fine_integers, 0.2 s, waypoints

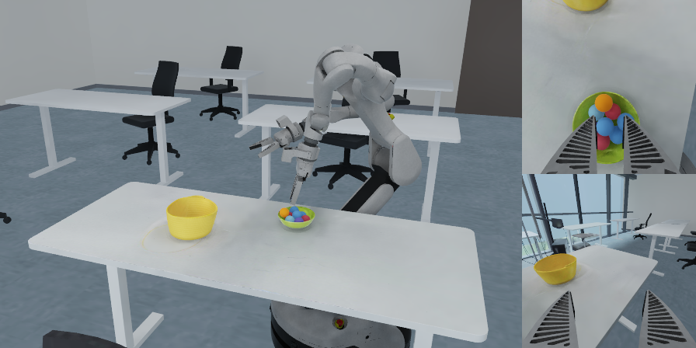R 339 -261 217, 93 -1 -37, -2 -100 -1, 119. L 300 88 112, 25 -6 -97, -36 -93 -3, 46. Camera 1019 1689 859, -32 -88 -34, -94 34 0
33859,-26055,21651,25970,-277,17655,11909,29991,8798,11192,30448,-5703,4006,4553

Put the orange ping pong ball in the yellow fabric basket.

33859,-26055,21651,25970,-277,17655,11909,32039,9124,11527,30570,-5884,4629,4524
